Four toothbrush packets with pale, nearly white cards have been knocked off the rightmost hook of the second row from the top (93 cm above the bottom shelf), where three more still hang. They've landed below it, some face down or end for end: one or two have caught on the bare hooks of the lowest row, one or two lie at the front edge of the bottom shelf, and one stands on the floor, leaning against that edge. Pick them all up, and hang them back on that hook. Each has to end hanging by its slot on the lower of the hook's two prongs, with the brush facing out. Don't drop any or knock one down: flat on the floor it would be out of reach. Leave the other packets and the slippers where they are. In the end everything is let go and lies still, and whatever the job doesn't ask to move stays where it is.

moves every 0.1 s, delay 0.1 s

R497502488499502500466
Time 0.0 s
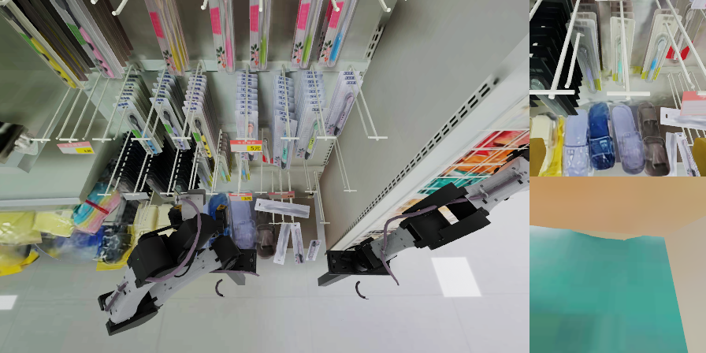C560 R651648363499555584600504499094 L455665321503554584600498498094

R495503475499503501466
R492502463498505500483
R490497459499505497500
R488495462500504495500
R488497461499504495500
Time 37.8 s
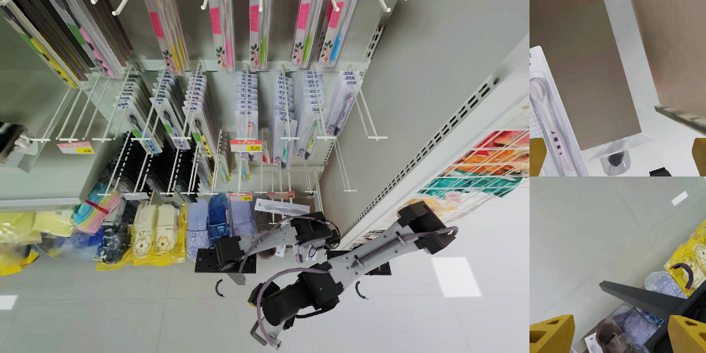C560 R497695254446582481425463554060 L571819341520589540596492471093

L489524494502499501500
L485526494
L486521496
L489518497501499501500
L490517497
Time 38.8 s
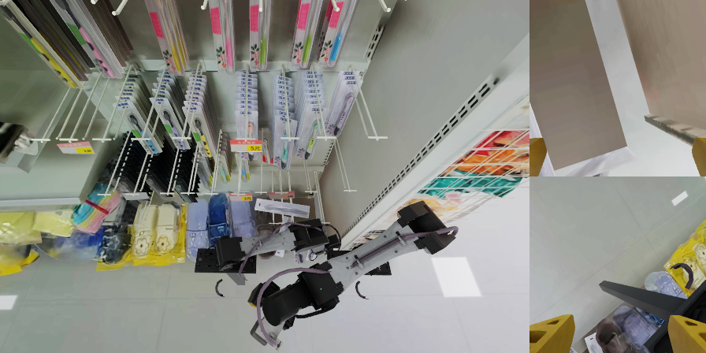C560 R497695254446582481425463554060 L573826340523587544595489472093

L487514497
L486513496500500503500
L484513496500500504500
L484513496499500504500
L484513496499500504500
L484513496499500504500
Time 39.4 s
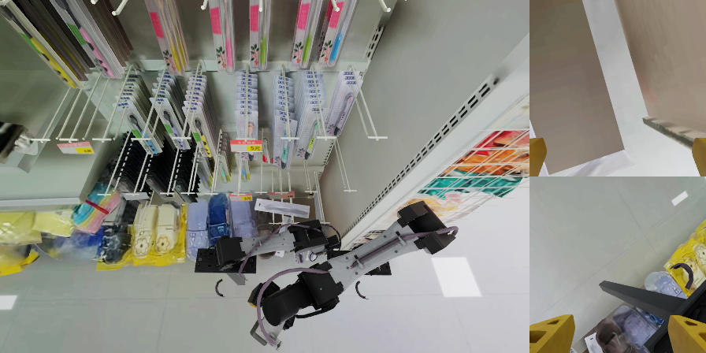C560 R497695254446582481425463554060 L573826340523586545595489472093

L486512497499500503500
L491507498
L497502500
hold
hold
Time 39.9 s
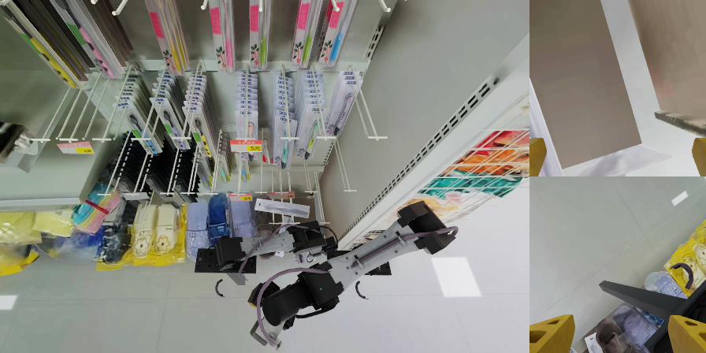C560 R497695254446582481425463554060 L569830339521587544596491472093

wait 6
L501499500500500500494
L501499500500500500494
L501499500500500500488
L501499500500500500488
L501499500500500500488
L501499500500500500488
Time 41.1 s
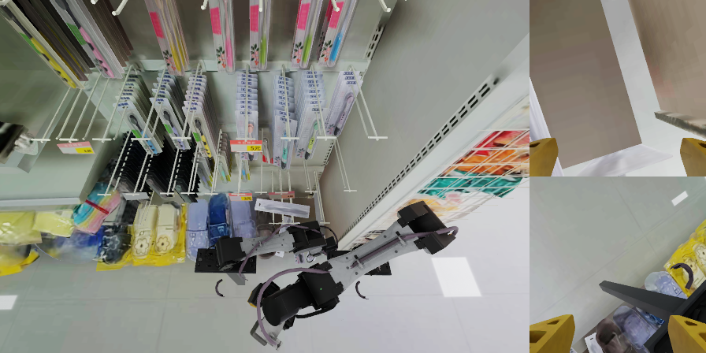C560 R497695254446582481425463554060 L569830339521587544596492472076

L501499500500500500488
L502499500500500500488
L501499501500500500488
L502499501501500499488
L503498501501500499488
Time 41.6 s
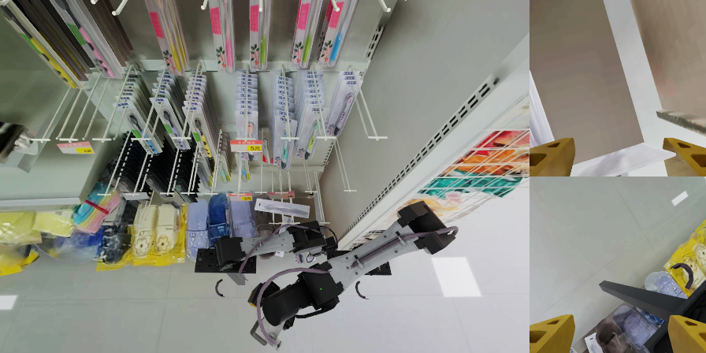C560 R497695254446582481425463554060 L569830339520588544596492472054

L502499501500500499488
L502499501500500499494
L503498501500500499494
L502499500500500499494
L502499500500500499504
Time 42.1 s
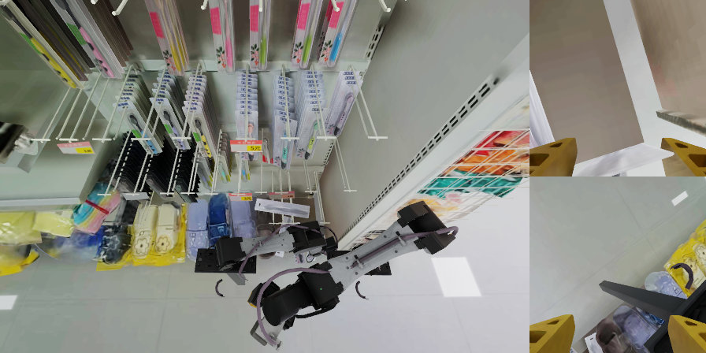C560 R497695254446582481425463554060 L569830339520588544596492472053

L502499501
hold
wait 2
R504509504504499501500 L501495500
R507519509508498501500 L501491500
R512532516514497501500 L499488500
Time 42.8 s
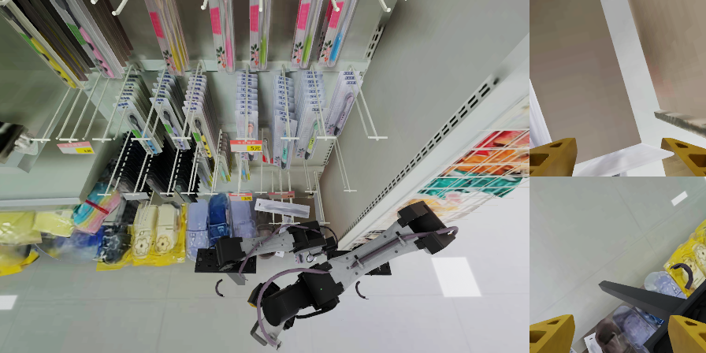C560 R497696254445581481425461553060 L569830339521588544596491472053

R517543522519497501500 L501485501
R515537521517498500500 L505485502
R516536522517498500500 L505484502
R515535523517497501500 L502483502
R517536523517497501500 L500483502
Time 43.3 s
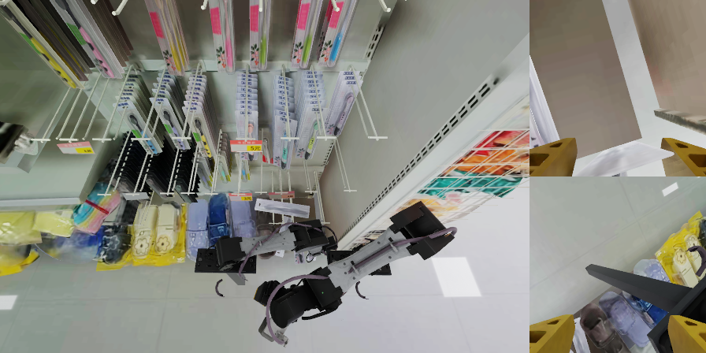C560 R501707259443582493424451543060 L568827339521587544596491472053

R517534523517497499500 L500483502
R512523517512498499500 L500482502
R508513512508499500500 L499482501499500500500
R506508508505500500500 L499481499497499500500
R506507507504500499500 L499479496495499499500
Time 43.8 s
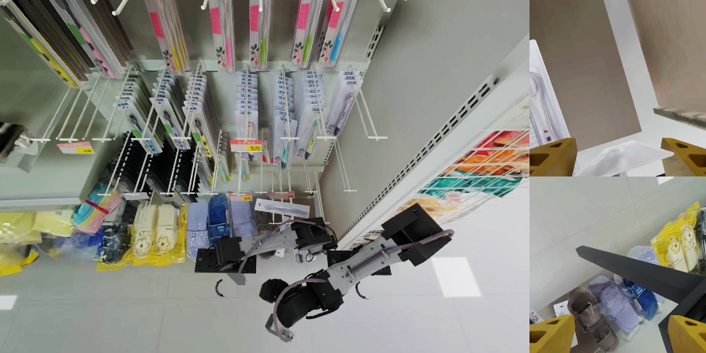C560 R504714264442582502423445533060 L566821338520588543596492472053

R506508506503500499500 L499475485488498498500
R506508506 L500470474482497498500
R506507505 L502477479484497498500
R504504503 L501477474482497499500
R501501501 L494477467479498502500
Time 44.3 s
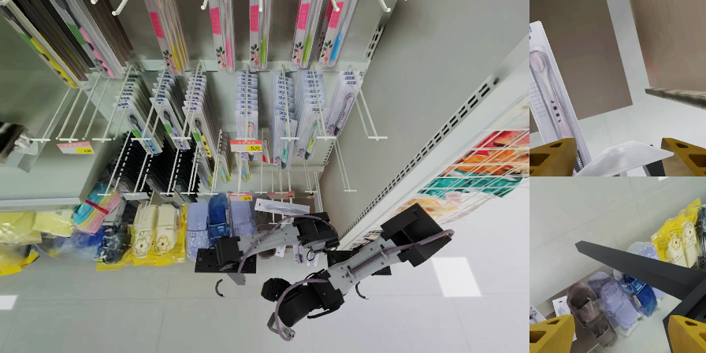C560 R506716265443582504423445531060 L566813333520592532596488475053

L491482470482498504500
L492479470482499505500
L488476467480500507500
L490479471484501506500
L490477471483502506500
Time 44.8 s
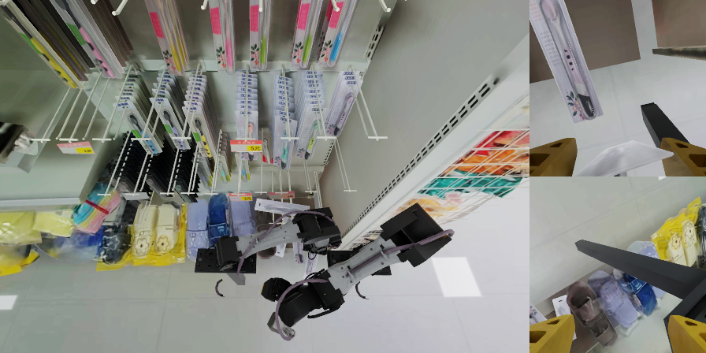C560 R506716265443582505423445531060 L561805324510599512598492479053

L484475468482503509500
L485479473485502508500
L487477473485503508500
L482473470483505511500
L486476475485504508500
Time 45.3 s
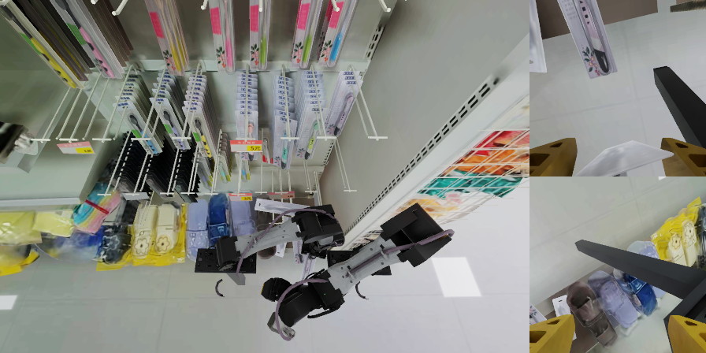C560 R506716265443582505423445531060 L555798316497600495598502479053

L490472476485505506500
L486467474484505509500
L485470476485504509500
L489467478486504506500
L489462479486504506500
